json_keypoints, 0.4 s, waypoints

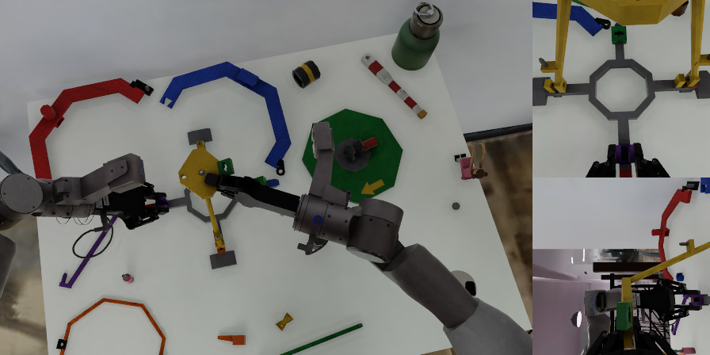R 423 61 163, 49 87 0, 0 0 -100, 10. L 446 163 30, 0 -70 -71, -100 0 0, 20. Camera 156 33 960, 31 -6 -95, -21 -98 0
{"right": {"points": [363.4, -43.0, 163.3, 422.5, 61.5, 178.1, 422.6, 61.4, 148.0]}, "left": {"points": [445.8, 248.0, 114.7, 426.1, 163.5, 29.4, 466.1, 163.5, 29.6]}}

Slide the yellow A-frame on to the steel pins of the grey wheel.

{"right": {"points": [367.6, -43.1, 163.3, 426.7, 61.3, 173.1, 426.7, 61.3, 153.1]}, "left": {"points": [445.9, 248.0, 114.7, 436.1, 163.5, 29.5, 456.1, 163.5, 29.6]}}
